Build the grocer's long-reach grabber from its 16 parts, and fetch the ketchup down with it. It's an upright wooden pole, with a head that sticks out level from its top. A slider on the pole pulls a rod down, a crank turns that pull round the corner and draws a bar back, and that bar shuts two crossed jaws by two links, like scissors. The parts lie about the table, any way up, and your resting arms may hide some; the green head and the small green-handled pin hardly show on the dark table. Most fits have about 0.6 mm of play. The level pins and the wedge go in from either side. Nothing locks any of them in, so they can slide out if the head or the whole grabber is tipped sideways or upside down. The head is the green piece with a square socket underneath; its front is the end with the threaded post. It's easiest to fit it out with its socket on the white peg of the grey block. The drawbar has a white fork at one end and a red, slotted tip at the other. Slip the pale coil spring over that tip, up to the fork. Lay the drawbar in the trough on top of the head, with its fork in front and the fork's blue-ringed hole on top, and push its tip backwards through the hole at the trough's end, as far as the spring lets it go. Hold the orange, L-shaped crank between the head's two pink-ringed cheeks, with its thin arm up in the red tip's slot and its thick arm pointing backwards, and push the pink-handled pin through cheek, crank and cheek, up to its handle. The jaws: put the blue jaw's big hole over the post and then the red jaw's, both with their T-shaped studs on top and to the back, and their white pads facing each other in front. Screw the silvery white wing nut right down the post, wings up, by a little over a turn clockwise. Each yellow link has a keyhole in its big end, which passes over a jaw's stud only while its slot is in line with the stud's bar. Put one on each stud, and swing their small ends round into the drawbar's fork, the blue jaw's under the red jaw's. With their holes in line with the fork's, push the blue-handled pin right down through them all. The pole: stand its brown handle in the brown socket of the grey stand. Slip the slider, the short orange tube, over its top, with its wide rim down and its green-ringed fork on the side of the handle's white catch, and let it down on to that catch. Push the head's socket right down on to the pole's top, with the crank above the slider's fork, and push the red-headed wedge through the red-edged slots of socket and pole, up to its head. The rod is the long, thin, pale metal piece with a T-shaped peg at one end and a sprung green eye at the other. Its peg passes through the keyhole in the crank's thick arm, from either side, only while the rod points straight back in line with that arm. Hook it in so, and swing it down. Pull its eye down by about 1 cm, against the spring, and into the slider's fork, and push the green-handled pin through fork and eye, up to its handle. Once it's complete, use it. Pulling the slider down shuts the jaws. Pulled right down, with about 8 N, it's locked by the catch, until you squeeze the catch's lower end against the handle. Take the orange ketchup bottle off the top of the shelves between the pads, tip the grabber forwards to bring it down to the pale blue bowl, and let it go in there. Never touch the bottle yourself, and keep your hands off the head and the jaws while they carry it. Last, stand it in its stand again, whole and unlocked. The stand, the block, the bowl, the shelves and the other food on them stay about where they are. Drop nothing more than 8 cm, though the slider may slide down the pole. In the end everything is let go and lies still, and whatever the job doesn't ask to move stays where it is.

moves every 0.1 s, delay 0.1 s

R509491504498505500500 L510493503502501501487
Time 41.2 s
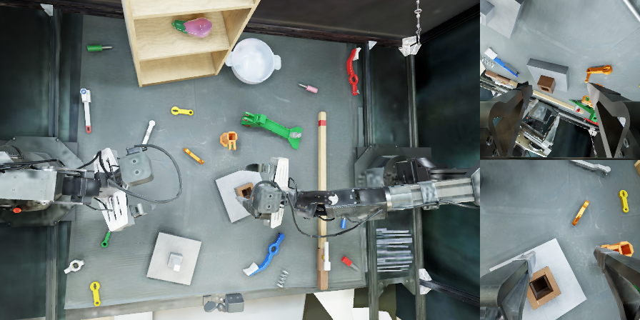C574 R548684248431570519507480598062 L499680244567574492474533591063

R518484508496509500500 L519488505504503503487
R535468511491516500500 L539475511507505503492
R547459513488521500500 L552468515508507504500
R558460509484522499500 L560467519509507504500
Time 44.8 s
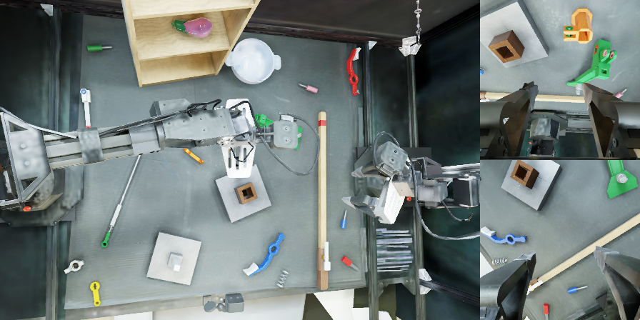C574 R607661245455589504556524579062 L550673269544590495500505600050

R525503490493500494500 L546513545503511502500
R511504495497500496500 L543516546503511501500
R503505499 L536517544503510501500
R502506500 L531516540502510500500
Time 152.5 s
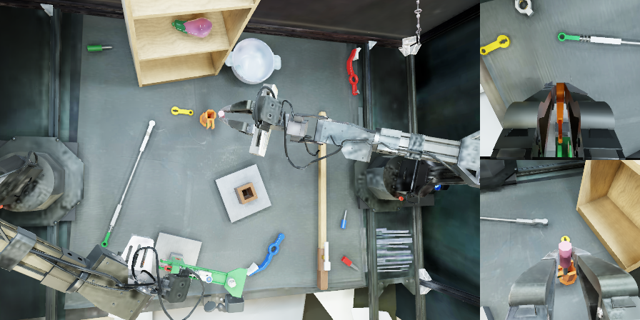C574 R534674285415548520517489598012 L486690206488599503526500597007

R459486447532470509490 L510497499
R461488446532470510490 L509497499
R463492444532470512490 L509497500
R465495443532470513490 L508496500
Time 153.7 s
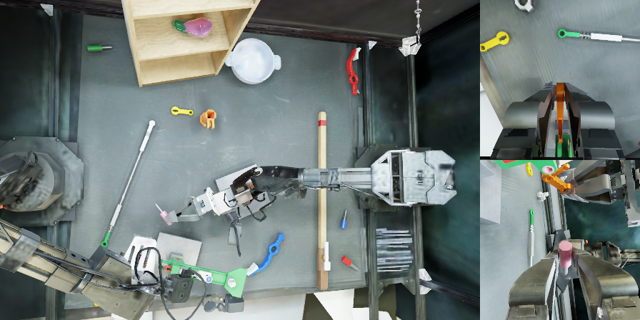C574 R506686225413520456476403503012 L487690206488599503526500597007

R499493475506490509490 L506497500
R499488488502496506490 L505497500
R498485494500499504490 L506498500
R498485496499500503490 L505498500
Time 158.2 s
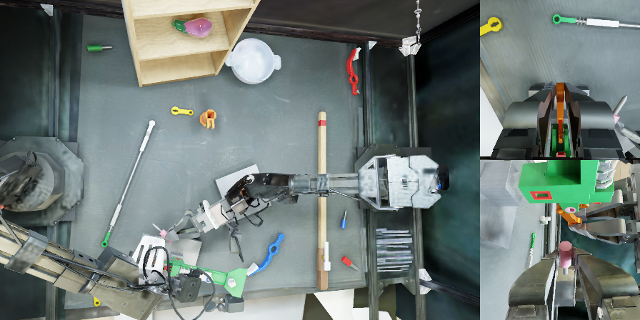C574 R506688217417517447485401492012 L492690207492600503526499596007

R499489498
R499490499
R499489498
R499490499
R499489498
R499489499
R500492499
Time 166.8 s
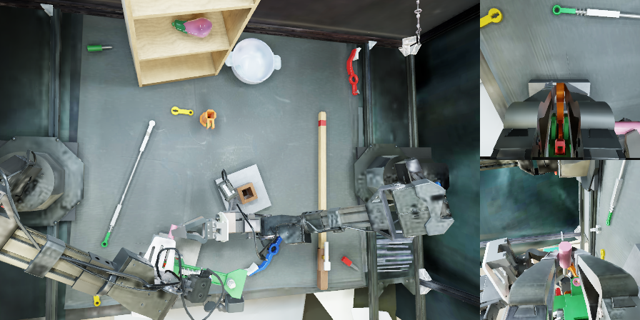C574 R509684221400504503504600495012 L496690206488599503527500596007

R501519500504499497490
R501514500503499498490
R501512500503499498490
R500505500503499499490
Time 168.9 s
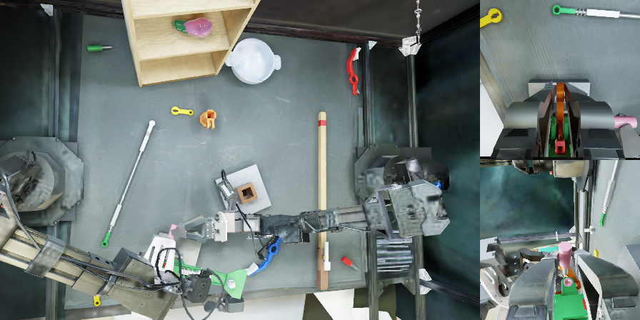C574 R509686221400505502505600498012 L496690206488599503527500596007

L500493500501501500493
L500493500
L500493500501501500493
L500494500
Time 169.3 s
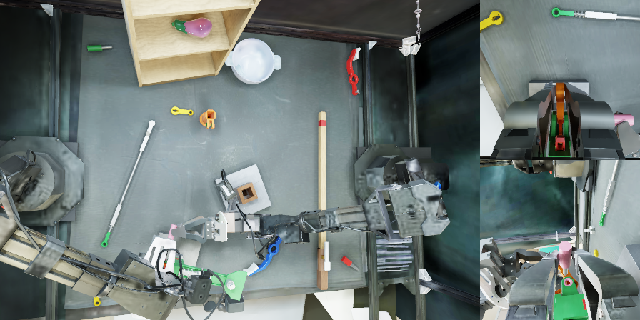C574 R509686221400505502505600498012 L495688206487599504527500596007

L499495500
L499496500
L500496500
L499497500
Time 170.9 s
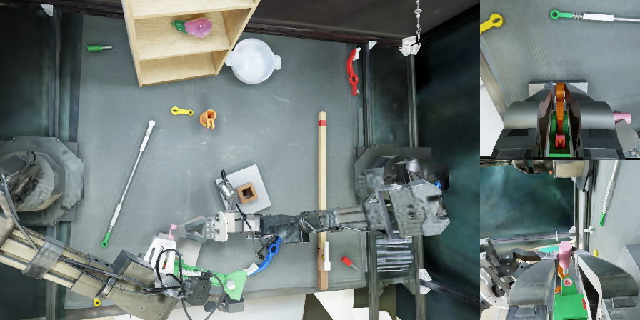C574 R509686221400505502505600498012 L495687206487599505528499596007

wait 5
R500501498
R499501495501501500490
R499502491
R498502488
R498503488501500500490
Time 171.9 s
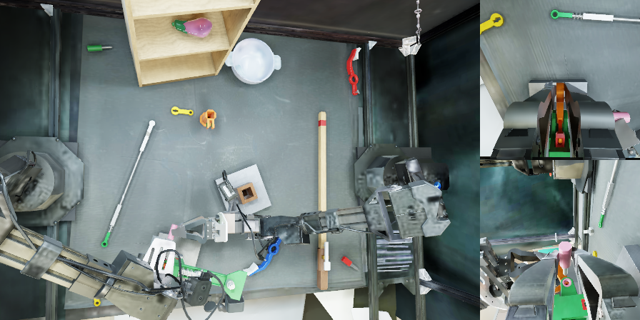C574 R509686220400506504506600499012 L495687206488599505528499596007

R497504491
R497505496
R498506498
R499506497
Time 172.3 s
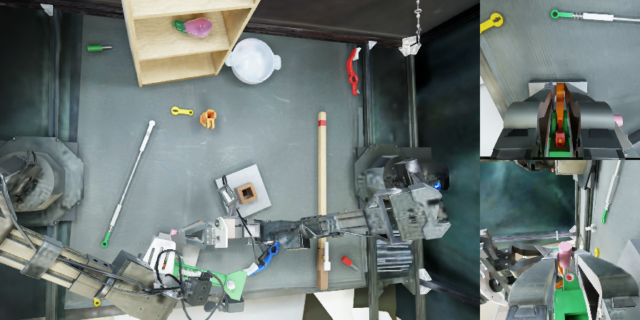C574 R509685218400505504505600500012 L495687206488599505528499596007

R499507498
R498505498
R498506498
R499506497
R499506498
R498505498
R499507498
R499506498
R498506497
R498506498
R499506498
R499506497
R499506498
R499506498
R499506498
R499506498
R499507497
R498504498
R499502498
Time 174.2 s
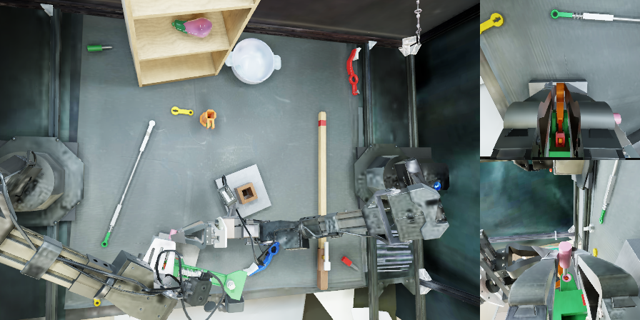C574 R509687218400505504505600500012 L495687206488599505528499596007

hold
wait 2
R499501498
R499501496
R498500494
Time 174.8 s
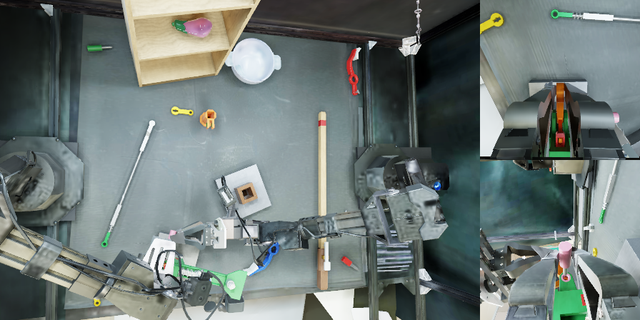C574 R509687217400505504505600500012 L495687206488599505528499596007

R498501493
R498500492
R498500492
R498500493
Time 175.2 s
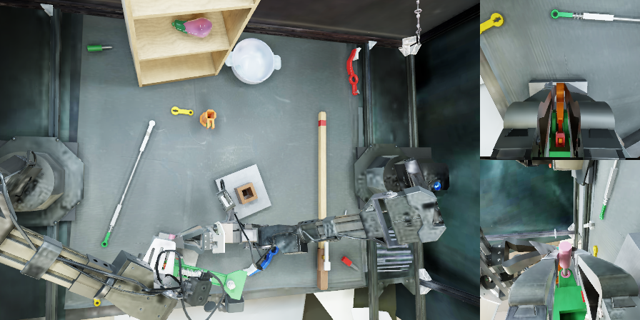C574 R508687215400505504505600500012 L495687206488599505528499596007

R498501494
R499501496
hold
hold
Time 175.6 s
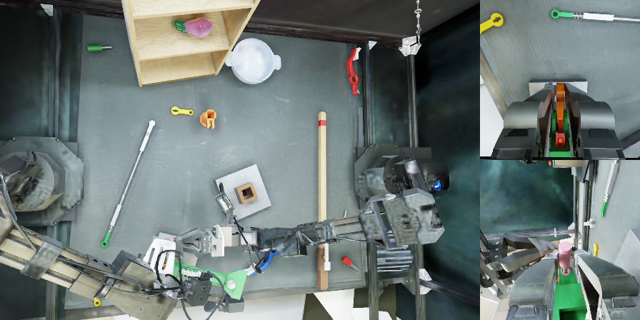C574 R507687213400505504505600500012 L495687206488599505528499596007

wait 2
R500500498
R499500496
R498500492
R498501490499499500490
R498501491
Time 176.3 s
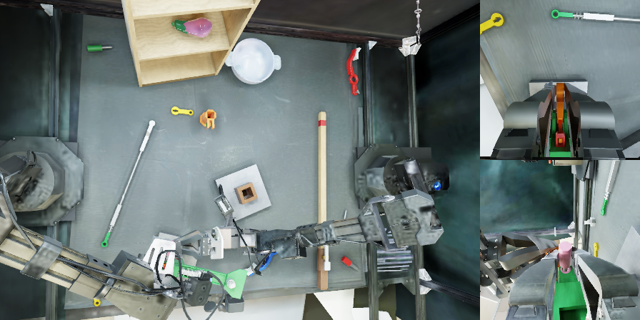C574 R507687212400505504505600500012 L495687206488599505528499596007

R498501493
R500501494
R500501497
R500500498
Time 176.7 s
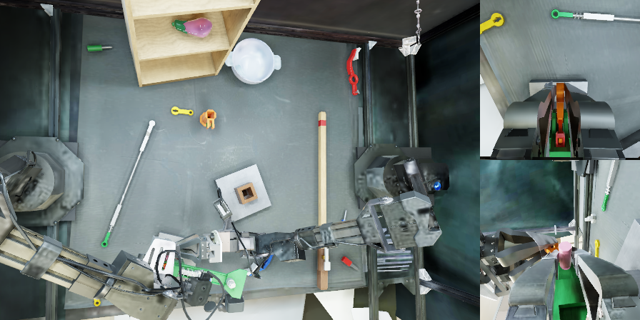C574 R506687210400505504505600499012 L495687206488599505528499596007

R500500498
R501501498
hold
R500501499500499500514 L500501501501500500514
R500501499500499500510 L500500500500500500510
R501501499500499500507 L500500500500500500507
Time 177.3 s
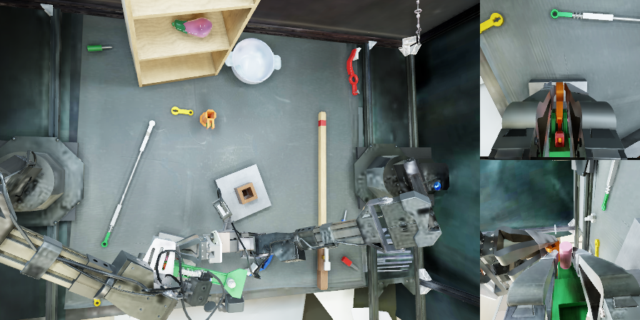C574 R506687209400505503505600499018 L495687206488599505528498596013

hold
hold
hold
hold
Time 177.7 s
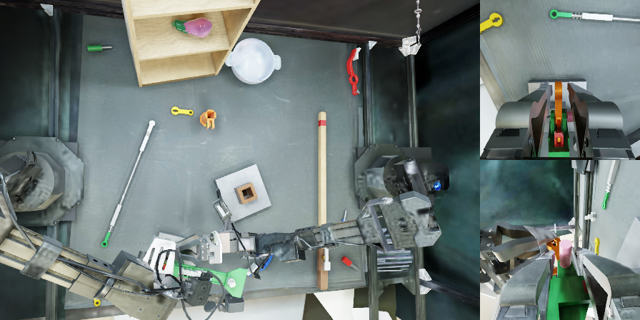C574 R506687209400505502505600499022 L495687206488599505528498596017

hold
hold
hold
hold
hold
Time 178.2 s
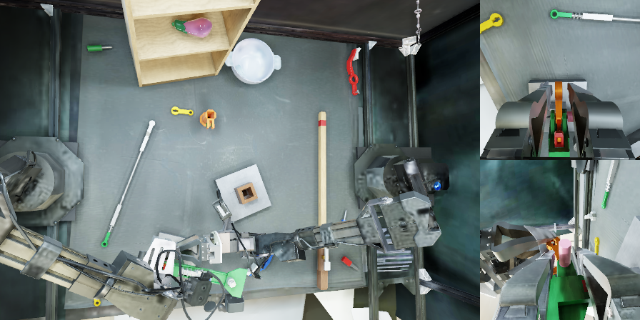C574 R506687209400505502505600499022 L495687206488599505528498596017

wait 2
R504499500 L500497500
R507498499 L501493500
R515494500 L503483499
R522490500 L504475498
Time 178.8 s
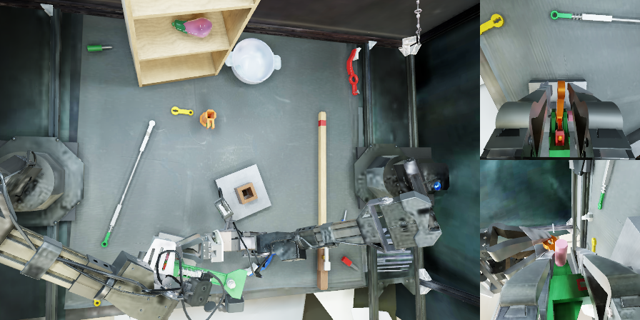C574 R508688210400506503506600499022 L495685206487599505528498596017

R522480505501500499510 L504472498
R519471511503499497510 L504472498
R510460526507498492506 L503481499
R501454540512497488500 L502490500
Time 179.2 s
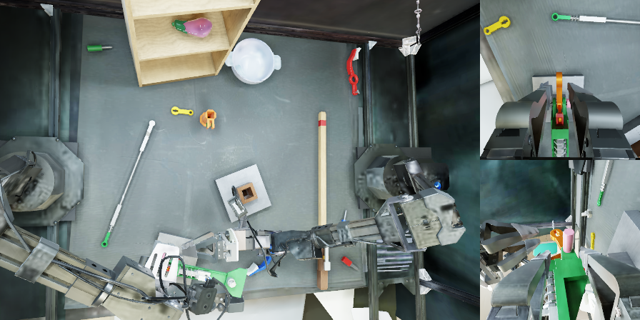C574 R516683211400510501510599502031 L496677206487599506528498596017

R501450551515495486500 L502495500
R506448552517493485500 L502496500
R520451532521486485500 L502497500
R529453513524481485500 L502497500
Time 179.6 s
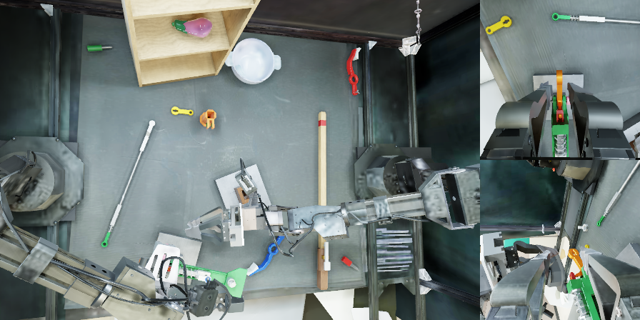C574 R517667226404527496525594523031 L496676205487599506528498596017

R538460486528475486500 L502497500
R542466469529471488500 L501497500
R543471455529468492500 L501497500
R543476445526467494500 L502497500
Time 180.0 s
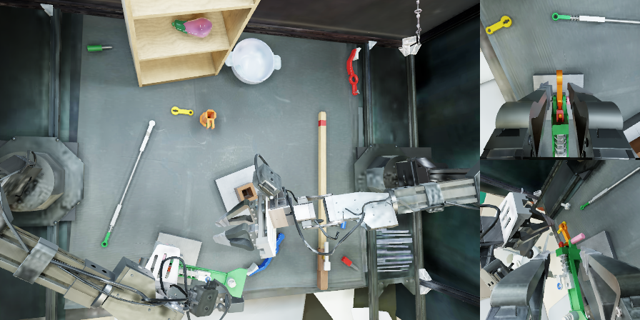C574 R531656222414547481526574562031 L496676205487599506528498596017

R544483439524467495500 L501497500
R544486439524467497500 L502497500
R546492442525466498500 L502497500
R548497446526466498500 L502497500
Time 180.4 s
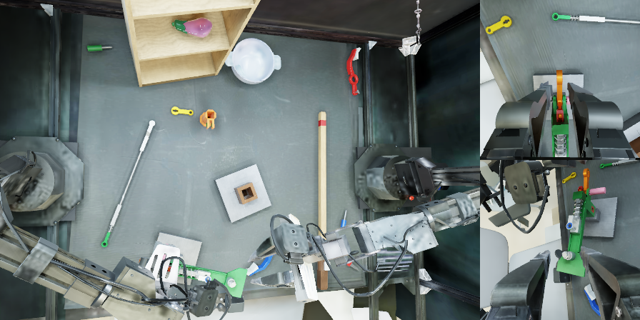C574 R548652202429561465498548588031 L496676205487599506528498596017

R547508454527467496500 L502497500
R546517459529467495500 L501498500
R539532471531470492500 L501497501
R532547480533473490500 L501497501
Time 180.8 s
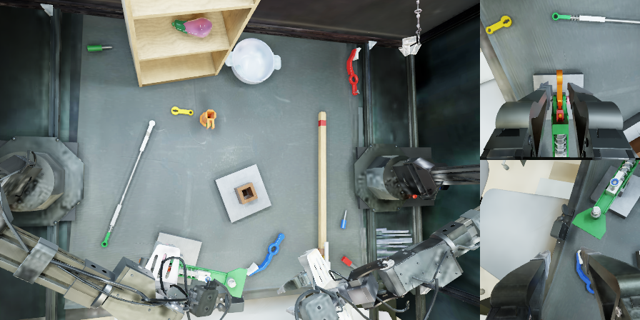C574 R566656187447577463461516591031 L496676205487599506528498596017

R521561494534480488500 L501497501
R513568503533485487500 L501498500
R507570511533488487500 L501498500
R505570515532491487500 L501498500
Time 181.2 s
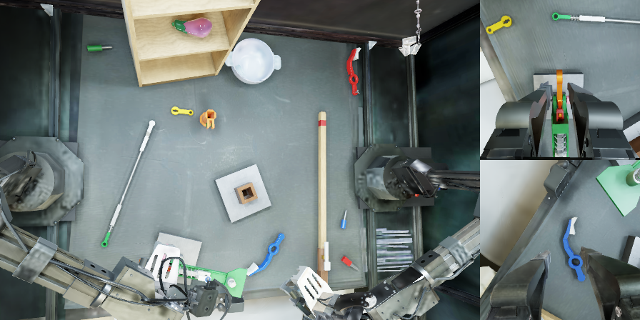C574 R573674186464592484441491580031 L496676205487599506528498596017

R504557515527493490500 L501498500
R503544512521494492500
R501523506512497496500
R500510501505499498500
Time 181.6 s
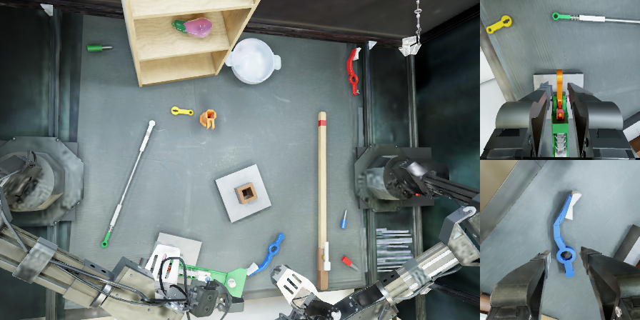C574 R576696192477596515430472566031 L496676205487599505528498596017

R498501498
R498500497
R499500498
R499501498
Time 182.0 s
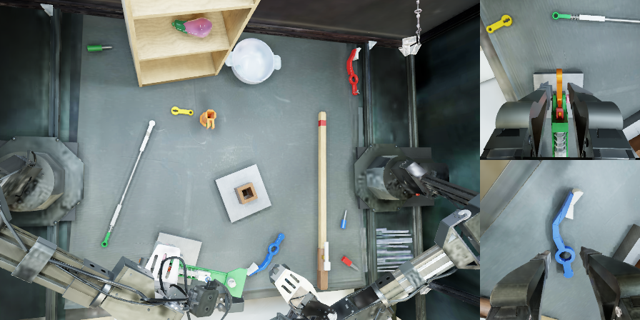C574 R575697193477596518429471565031 L496676205488599505528498596017

R499501498
R499500497
R499501498
R499500497
R499500498
R499500498
R499501498
R499508498
R498516498
R499525498
R499530500
R500529502
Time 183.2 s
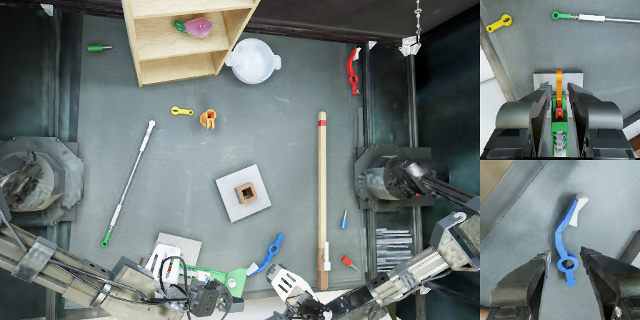C574 R575701192477596517429471564031 L496676206488599505528499596017

R499524503
R499518504
R499515504
R498509504
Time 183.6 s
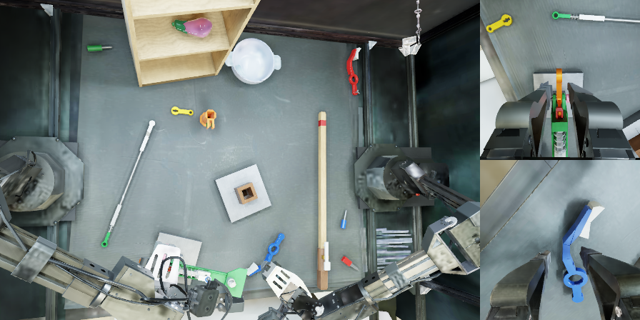C574 R574709192476596517428471563031 L496676206488599505528499596017

R499506504
R500504504
R500504504
R500504504
R500504504501502498500
R499504504
R500504503
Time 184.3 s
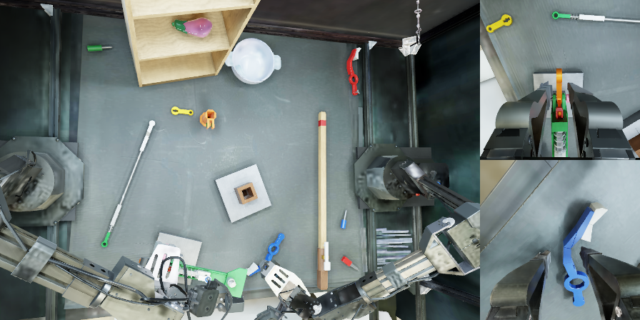C574 R574710192477596517428471563031 L496676206488599505528499596017

R499502502
R498502502
R499502502
R498502502
R498502502
R498502502
R498501502
R498501502
R499501502
R499501502
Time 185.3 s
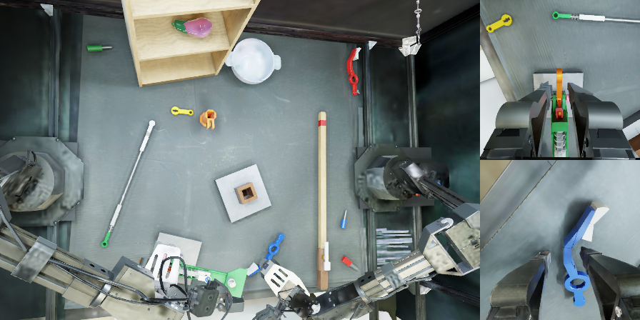C574 R574711192478596518428472564031 L496676206488599505528499596017

hold
hold
R499501501500501500468
R499501501500501500468
R499500500500501500482
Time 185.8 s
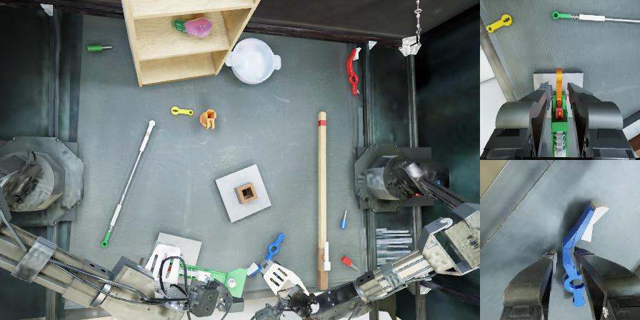C574 R574711193478596518429472564018 L496676206488599505528499596017

R500500500500500500492
R500499499500500501492
R500500500500500500492
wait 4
L506498497496495495515
L512496494493491490515
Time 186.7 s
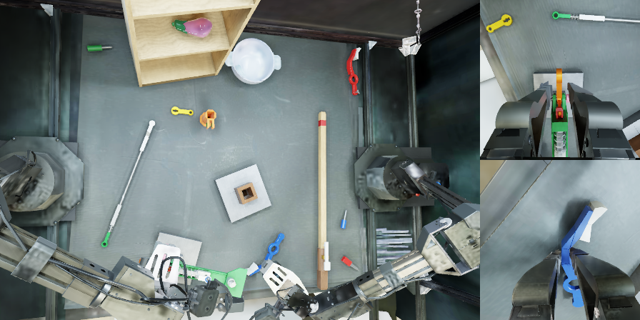C574 R574711193478596518429472564008 L497675205488599504527499596019

L521491491487485483509
L526489490483481479500
R500495500 L530482490479478477500
R500491499 L531477490477477477500
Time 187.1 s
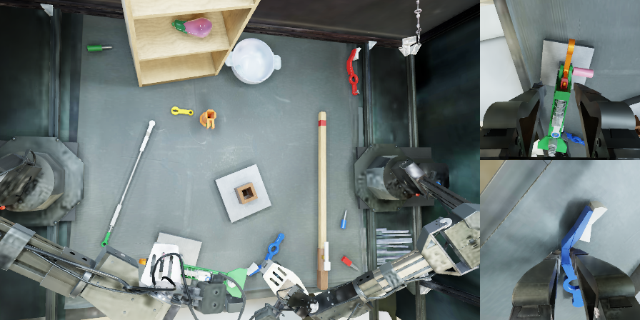C574 R574711193478596519429472564008 L505670201512599488509511599031

R500478500 L532470493474476477500
R501466499 L532466495473476477500
R507450503 L533463498472476478500
R514441508498500503492 L533463500471477479500
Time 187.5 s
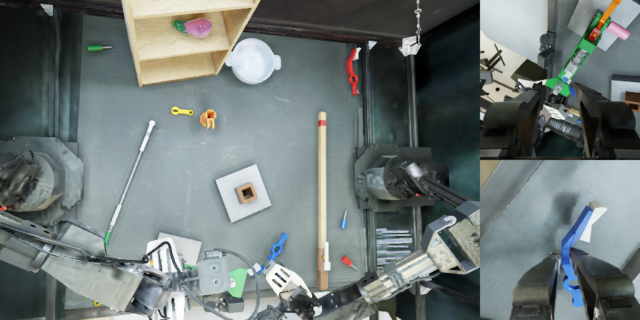C574 R575705194480596520429472564008 L517657198547582467488543589031

R511435512497498507492 L534465504470478480500
R508435516497497510492 L534465507469478481500
R493436515496495515492 L534467512468479482500
R479436514495494518492 L533469515468479482500
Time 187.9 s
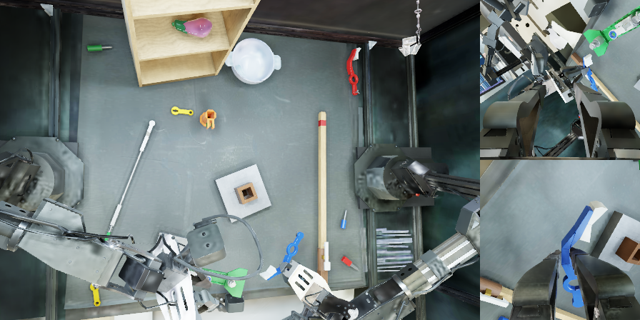C574 R577684198471594516430468564008 L529641199576550458482578560031

R469437515495494521492 L532474521467480483500
R464435515495495522492 L529478521470484483500
R475454508496496516492 L520490518481488489500
R476453508497496516492 L520496523478487490500
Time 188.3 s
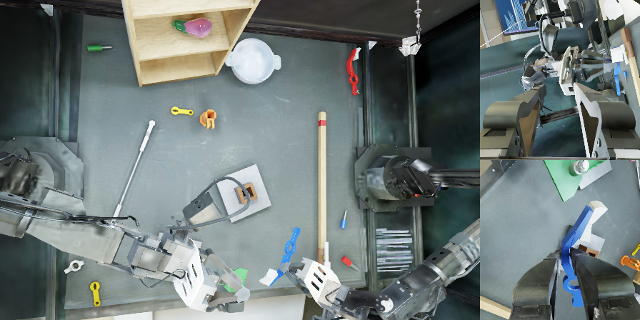C574 R567664203450586508434456561008 L539628206592515463493597521031

R473445509498495519492 L522497529472485489500
R470432514498495523492 L520497538470485485500
R471428517499496524492 L516497542471486484500
R476429518500497523492 L508498544472488482500
